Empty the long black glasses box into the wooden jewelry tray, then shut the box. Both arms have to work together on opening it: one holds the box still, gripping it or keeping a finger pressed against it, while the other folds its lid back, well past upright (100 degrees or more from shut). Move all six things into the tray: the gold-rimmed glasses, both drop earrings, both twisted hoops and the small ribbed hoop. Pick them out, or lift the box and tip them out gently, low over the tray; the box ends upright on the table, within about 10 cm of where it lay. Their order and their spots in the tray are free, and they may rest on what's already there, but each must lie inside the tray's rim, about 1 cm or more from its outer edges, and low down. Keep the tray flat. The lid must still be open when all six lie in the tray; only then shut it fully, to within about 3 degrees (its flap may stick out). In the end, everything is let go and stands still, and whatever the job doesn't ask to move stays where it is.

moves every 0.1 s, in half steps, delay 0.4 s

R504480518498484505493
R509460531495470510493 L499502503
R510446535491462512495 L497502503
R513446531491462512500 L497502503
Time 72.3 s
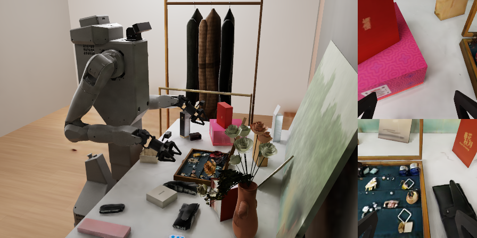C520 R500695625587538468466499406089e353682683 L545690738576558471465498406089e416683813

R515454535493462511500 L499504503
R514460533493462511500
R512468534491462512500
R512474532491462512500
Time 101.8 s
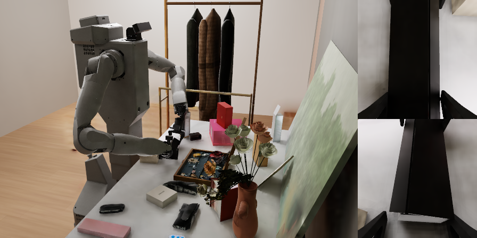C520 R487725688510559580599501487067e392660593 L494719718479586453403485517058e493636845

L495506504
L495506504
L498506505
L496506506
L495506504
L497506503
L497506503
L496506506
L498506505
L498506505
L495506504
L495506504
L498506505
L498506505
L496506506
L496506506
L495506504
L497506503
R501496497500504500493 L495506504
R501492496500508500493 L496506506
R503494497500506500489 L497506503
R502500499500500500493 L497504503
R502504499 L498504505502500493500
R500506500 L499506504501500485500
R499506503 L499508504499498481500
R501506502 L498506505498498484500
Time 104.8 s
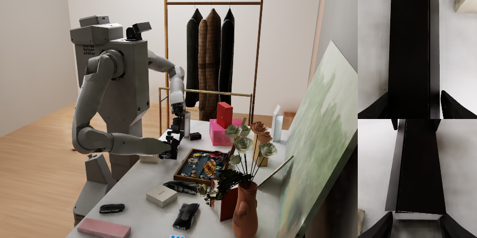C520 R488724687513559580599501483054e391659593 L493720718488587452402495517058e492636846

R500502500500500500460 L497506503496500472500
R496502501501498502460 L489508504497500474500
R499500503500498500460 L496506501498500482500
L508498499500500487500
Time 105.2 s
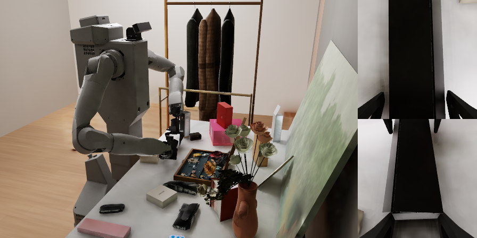C520 R489724687514559580599500483050e391659593 L493722719495588453401504516072e492636846

L516488498500500494500
L516482498501500496500
L516472498
L515468499
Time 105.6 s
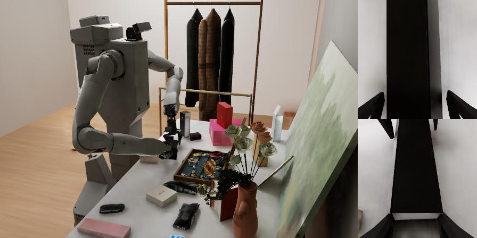C520 R489724687513559580599501483050e391659593 L493723719510586450403520516072e490636847

L520462497
L528458496500498500500
R496502499 L538458495
R496502501 L545460494
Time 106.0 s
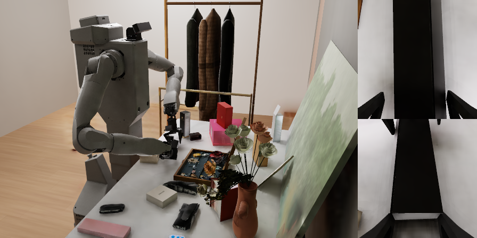C520 R489724687513559580599500483050e391659593 L494720719511586451404522517072e490635848

R494502502 L553468494500498487500
R494502502 L557472494498498482500
R492502503 L566482493496498478500
R490502502 L573488495498498477500
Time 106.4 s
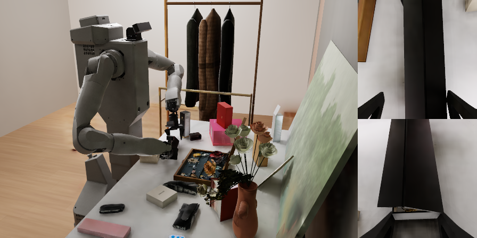C520 R490724687514559580598500483050e392659593 L496713718508586450403519517072e491633849

R487502505 L575496496499496481500
R488502507 L566500495500496489500
R496502501 L515484499
L487468500
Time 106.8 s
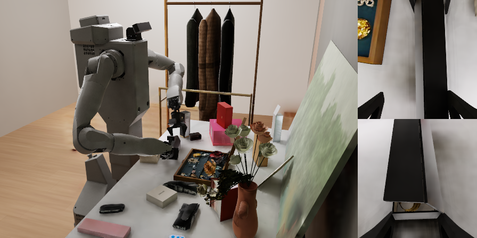C520 R491724686515559579598499481050e392659593 L501709717512585449405524518073e493631849

L481464505
L491478510
L499480509
L496482506
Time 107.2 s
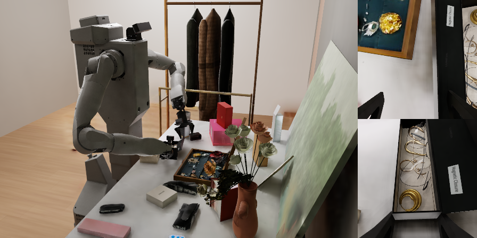C520 R489724687513559580599500484050e392659593 L512707716521583449407533515073e494630848

L495482504e508482504
L495484504e507484502
L503480501
L503480501
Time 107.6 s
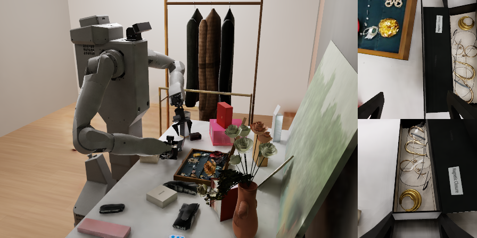C520 R489724687513559580599500484050e392659593 L509702717520584449406532515073e494628850

L496488506
L498494505
hold
hold
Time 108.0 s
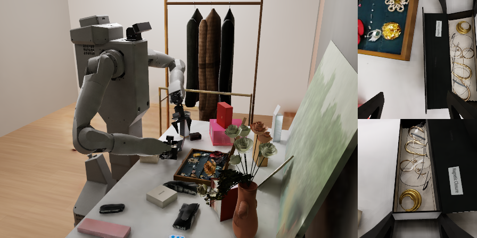C520 R489724687513559580599500484050e392659593 L509698717520583448407532516073e494625850

hold
hold
hold
L515476505500498506500
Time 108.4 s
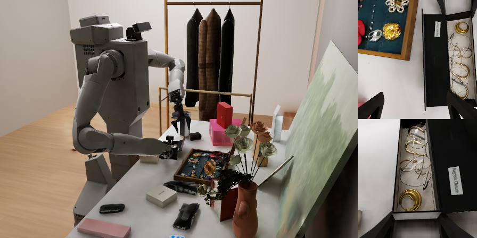C520 R489724687513559580599500484050e392659593 L508697718520583449407532516073e494624851

L531452510503496514500
L542448510502494510500
R502472495 L557450505499496504500
R505444492 L554460508502498510500
R520432474499500498490 L547466506503498508500
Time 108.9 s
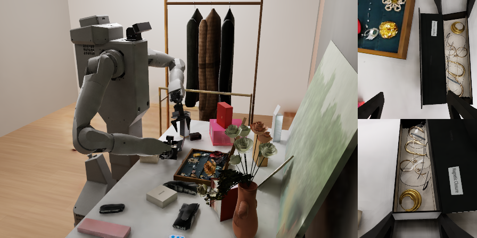C520 R489724687513559580599500484050e391659593 L508696719515585450405526515073e494623851

R537432455498500494490 L542464504501498502500
R539450460497500492490 L525472499
R537460457495500491490 L509490501
R539466450492500490490
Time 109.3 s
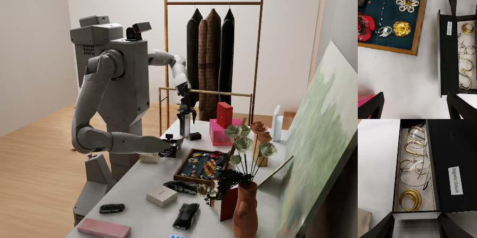C520 R488720687511560580599502484050e391658591 L517687720510587451403519514073e496618852

R543464444492500490490
R553462434489500487490 Le506488500
R556464433488500483490 Le508486499
R553468434488500483490 L508492497
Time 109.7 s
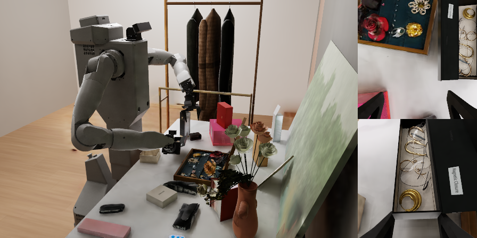C520 R494712678514562577599498483050e393653587 L522681720511586451403520513073e497616852

R534476458492500490490 L517484494496500495500
R533474456490500491490e506492494 L508494497
R540472447487500488490e506490494 L502498499
R545470443488500485490
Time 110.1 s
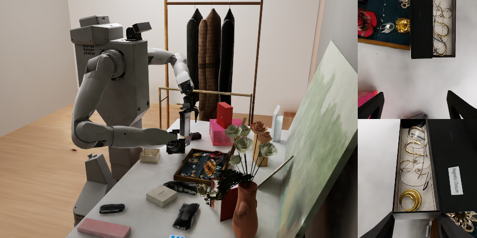C520 R502708667519566572598489484050e394649584 L519684721508588453402516513073e498615852

R545470443488500483490
R549466435482500481490
R553462434482500481490
R541468455491502486490
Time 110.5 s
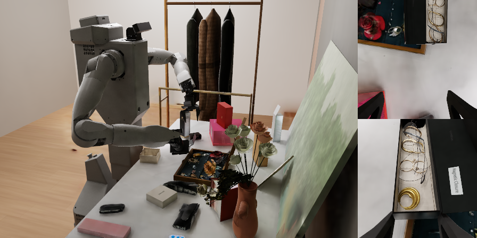C520 R508704658523571567597482486050e395647582 L521682720509587451402518513073e498614852

R539470456490502484490 Le508488497
R543474448485500482490 Le508488497
R548470438482500481490 L508492497
R555464433480500475490 L513486495
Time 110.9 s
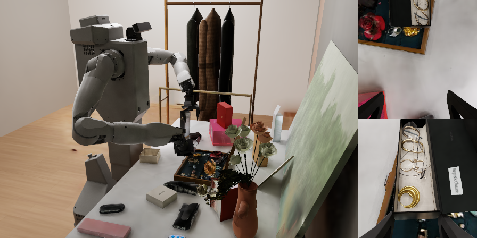C520 R515701647530575559595471489050e397643580 L521682720509587451403518513073e498614852

R555464433478498474490 L506494498
R540472451484498480490
R532478465487496475490
R529482468487492469490
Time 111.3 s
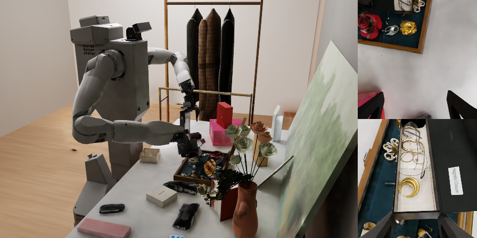C520 R522698637538577551591460493050e398641579 L520683721509587452402517514073e499613852

R518490479488488466490e477500500
R505498492490484465490e471504502
R500506500490484465490
R497506503490484467490
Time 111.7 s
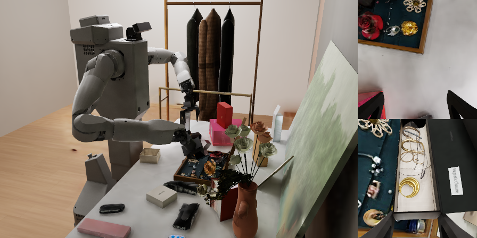C520 R529694627550576542583445501050e398639578 L520683721509587451402517513073e499613852

R501500502491482465490
R503500501491482465490
R503498497490486467490
R503500497492486471490
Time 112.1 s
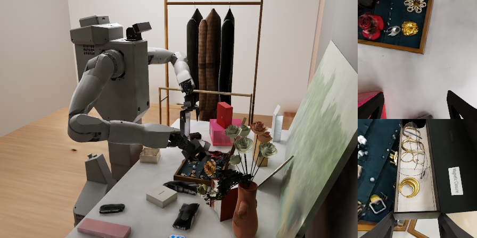C520 R531695625563565542566426515050e393639578 L521683721509587451402518513073e499613852

R502498499492486471490
R504496499492486471490
R502496499494486470490
R502496499494486470490
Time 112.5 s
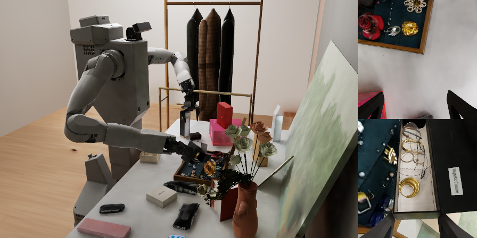C520 R532695626573552545544414528050e389639578 L521683721509587451402518513073e499613852

R504496501494486472490
R505496502492486473490
R507492502494488470490
R506490500494488470490
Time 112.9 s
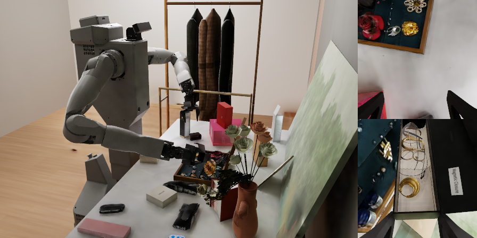C520 R532695625577539550521410537050e388640579 L521683721509587451402518513073e499613852

R504490501494488472490
R506490500492488473490
R506488500494486470490
R506488500494486470490e513522512
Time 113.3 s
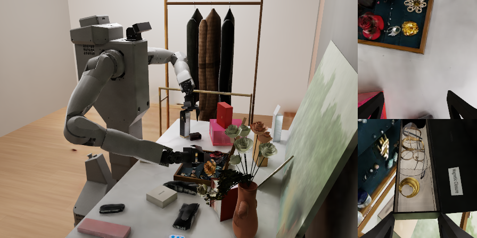C520 R531696626578527556499410544050e388642580 L521683721509587451402518513073e499613852

R510484498494488472490e513520512
R510484498494490472490
R506488500494492479490
R508486497496494484490
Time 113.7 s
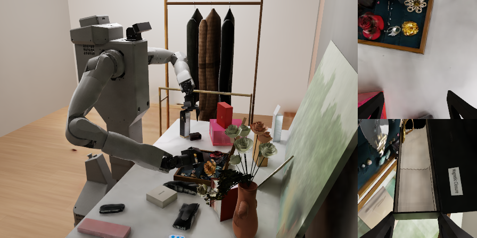C520 R530696626576515563477415548050e389645581 L521683721509587451402518513073e499613852

R509476497499498492490
R510468498
R508462497502504506490
R507458495504506511490
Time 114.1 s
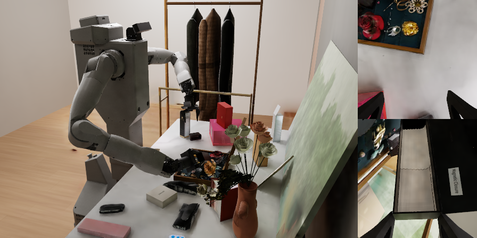C520 R531695627573506568461423550050e391648583 L521683721509587451402518513073e499613852

R504464492503504508490
R502472495504506511490
R504476499507508519490
R503472501509508518490
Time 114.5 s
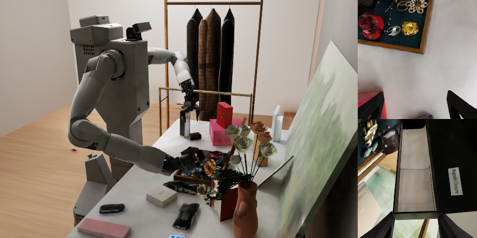C520 R531692627574507567463422549050e391647583 L521683721509587451402518513073e499613852

R503472497507510519490
R502474495508512521490
R501474497508510521490
R502480499504504511490
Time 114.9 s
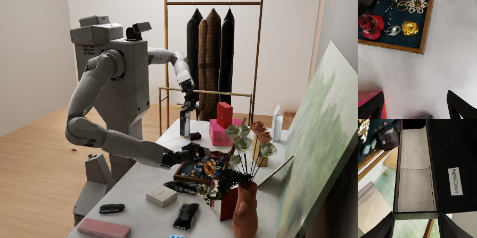C520 R532688627576513563474416548050e389643580 L521683721509587451402518513073e499613852

R502484499
R504488499
R504488499
R504488499
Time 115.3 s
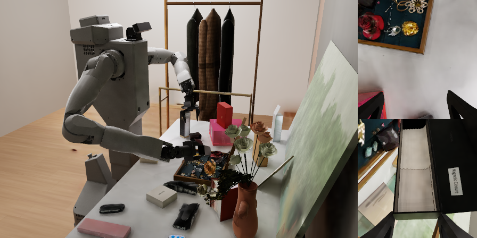C520 R532685626578522558491411546050e387640579 L521683721509587451402518513073e499613852

R504488501
R504488501
R504488499
R504488499
R504488501
R504488501
R504490499
R504490499
R504492499
R504492499
R504492499
R504492499
R504492499
R502496499
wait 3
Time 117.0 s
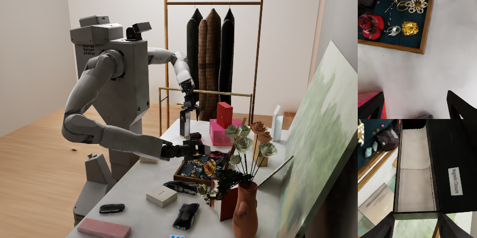C520 R532684626578523558492411546050e387639578 L521683721509587451402518513073e499613852

R491502512505506515490
R482502521510514528490
R473500531510514533490
R471504532509514531490
R469506532507514531490
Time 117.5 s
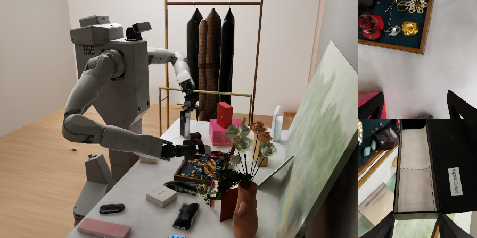C520 R532684626578523557494411545050e386639578 L521683721509587451402518513073e499613852

R467504538510516533490
R468502539510514533490
R467504538509514531490
R468506539509514531490
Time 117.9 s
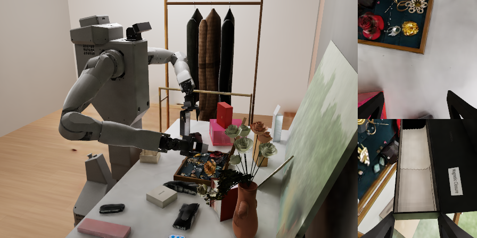C520 R528684632578537551519409537050e384636577 L521683721509587451402518513073e499613852

R464508543510516533490
R463510545510516535490
R463510545510514535490
R466512546512514532490
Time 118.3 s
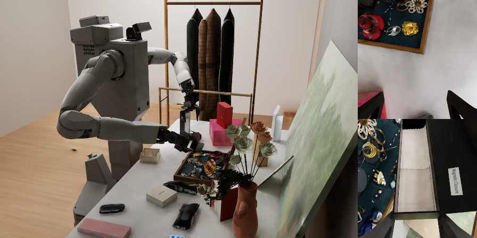C520 R522685639573551546543414527050e383634576 L521683721509587451402518513073e499613852

R470512545511514530490e507530514
R466514546512514532490e509534518
R463518550512514534490
R462526552517508534490
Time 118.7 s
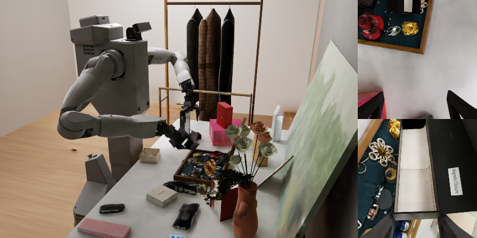C520 R514687647563565542566426514050e383636577 L521683721509587451402518513073e499613852

R465530549518506532490
R467540544521502529490
R468548539523500528490
R464556541525498529490
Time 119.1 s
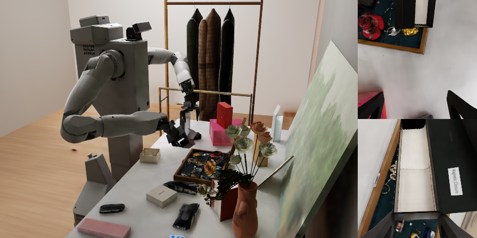C520 R508689655552575542582443501050e385641580 L521683721509587451402518513073e499613852

R461556546528496530490
R462558548530496530490
R463558545530498530490
R464558543527498526490 L483516489501500508500
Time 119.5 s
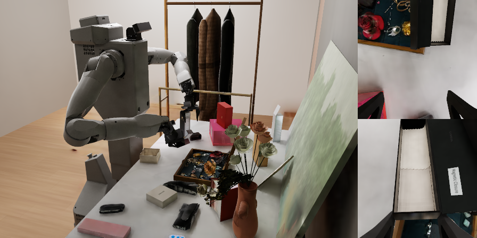C520 R502696663538576553591460491049e387647583 L521683721509587451402518513073e499613852

R466556540523496523490 L467530480504498516500
R469558537520496520490 L456538473503498520500
R472558534518498519490 L451540471504500522500e525524470
R478540523510498511490 L469528484503500514500e517512481
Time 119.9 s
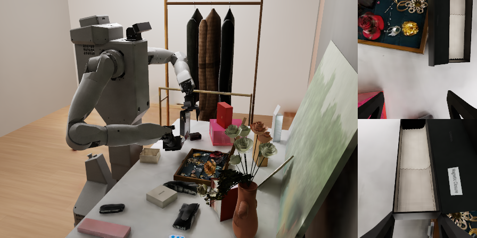C520 R496706672523569568597481487049e387653588 L521683721509587451402517513073e499613851

R483532517507498508490e493522522 L476522487502500512500
R486526514506498506490e495520521 L485514482502498510500
R489530510504498505490 L475524484502498512500
R489522510 L476520487501500508500
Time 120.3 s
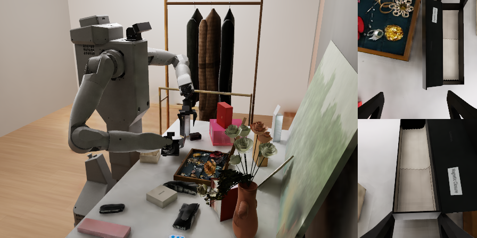C520 R492716678514562577599495486049e387659593 L513689716498588453401504512073e503617847

R490516508 L478518493501500508500
R491514505501498504490 L483516493503498508500
R491514505 L485516495503498508500
R489516506 L483514493503500508500
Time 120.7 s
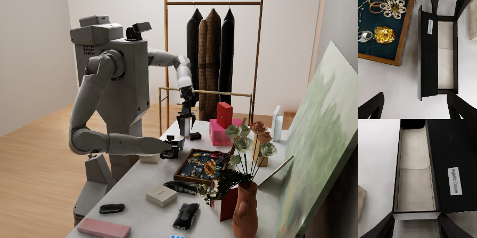C520 R490720679512560579599499486049e386662596 L511692712493588453401498511073e505620844

R489514506 L483512495503500508500
R489512506 L485512495502500506500
R489512506 L485514495500500506500
R489510506 L489510498
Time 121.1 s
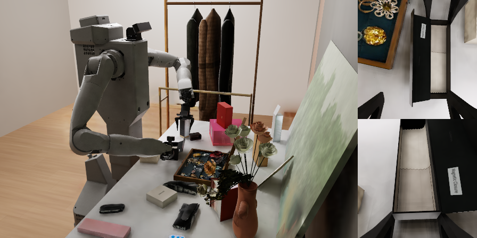C520 R490722680512560579599499486049e387663597 L508694711490588453401494510073e506622842

R491508505 L492506501e507494495
R491508505 L494502500e508492497
R491508503
R491506503 L505494496
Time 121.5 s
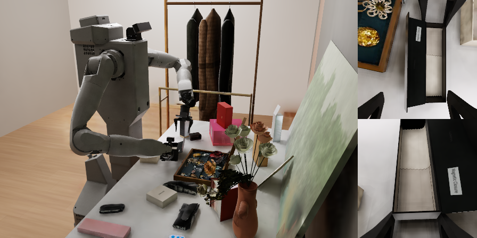C520 R490723680511559580599500486049e387663597 L506696710487588454401490510073e506623841

R491506503
R491506503
R491506503
R491506503
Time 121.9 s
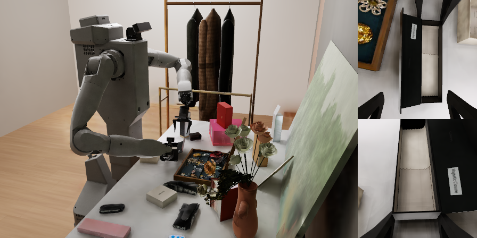C520 R490724680511559580599500486049e387663597 L504697711485588455401488510073e507623841

R492506503
R492506503
R494504502
R496504499
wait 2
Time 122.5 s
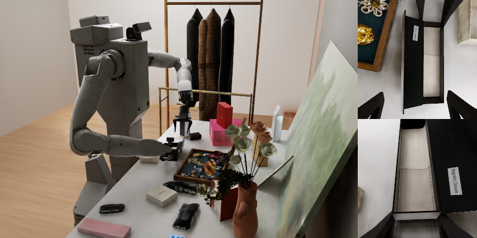C520 R490724681511559580599500487049e386663597 L504697711485588454401489510073e507623840

L501530496501500502500
L502560493499502504500
L502550495
L492556501503500508500
L492562501501500508500
L500546500e489530493
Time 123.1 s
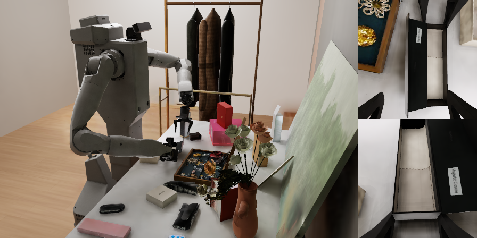C520 R489724681511559580599500487049e386663597 L506699709486587453401489510073e507624840

L488542502e483532495
L474550503
L469546509
L470524505
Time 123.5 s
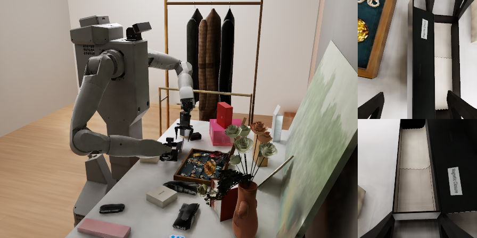C520 R489724681510559580599500487049e386663597 L506711709483587454402486510073e507628837

L475490503
L477470502
L478464504499500498500e485498516
L479466506501500496500e485498518
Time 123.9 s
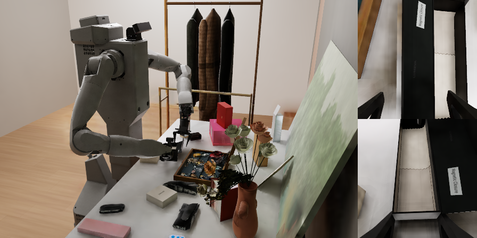C520 R489724681510559580599500487049e386663597 L502719710481587455402484510073e505633836

L469474509
L452482513501500497500
L445490513
L442498515
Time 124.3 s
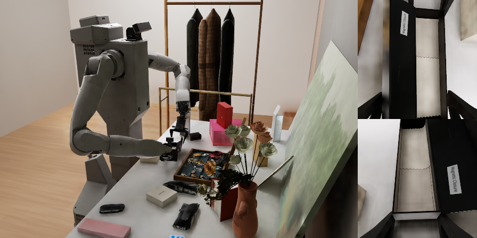C520 R489724681510559580599500488049e386663597 L498712709483587453402486511073e504633838

L447510513503500501500
L453514511
R502498499502500499521 L469512507
R501494497502500499521 L485506505
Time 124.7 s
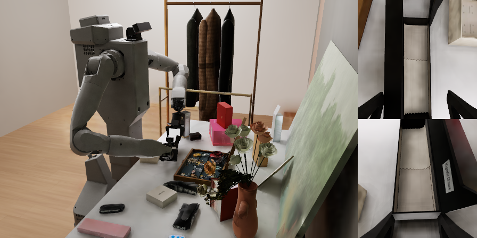C520 R489724681510559580599500488049e386663598 L491708709486587452401490511073e501633840

R500486487500500500519 L495514504
R500470483 L491526505503500501500
R502460471 L494528502
R503456467 L492526503501500504500
